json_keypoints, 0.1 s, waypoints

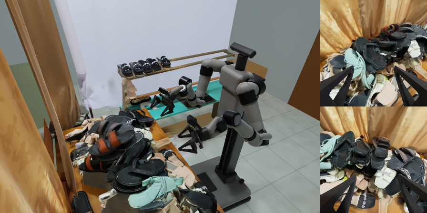R 584 10 398, 85 24 -47, 31 -95 8, 89. L 583 300 413, 83 -35 -44, -43 -90 -9, 89. Base. Camera 917 868 1056, -31 -76 -56, -92 38 0
{"right": {"points": [481.9, -18.8, 453.7, 567.4, 61.4, 393.2, 601.1, -42.3, 402.4]}, "left": {"points": [484.3, 342.2, 466.6, 559.8, 251.1, 408.4, 606.8, 349.1, 418.4]}, "base": [0.0, 0.0, 0.000]}

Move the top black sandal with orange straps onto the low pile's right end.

{"right": {"points": [481.9, -19.7, 453.7, 567.0, 61.5, 394.1, 601.4, -42.0, 402.5]}, "left": {"points": [484.3, 341.9, 466.9, 560.0, 250.9, 408.9, 606.9, 349.0, 419.1]}, "base": [13.8, 5.7, 0.000]}
